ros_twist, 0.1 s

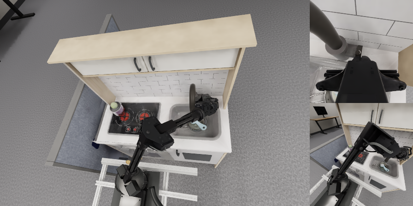R 388 -266 55, 65 13 -75, 19 -98 0, 0. Camera 5 -251 746, 44 28 -85, 15 -96 -24

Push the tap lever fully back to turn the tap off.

twist: {linear: {x: 0.031, y: 0.003, z: 0.004}, angular: {x: 0.00, y: 0.00, z: 0.00}}
gripper: {position: 0.000}
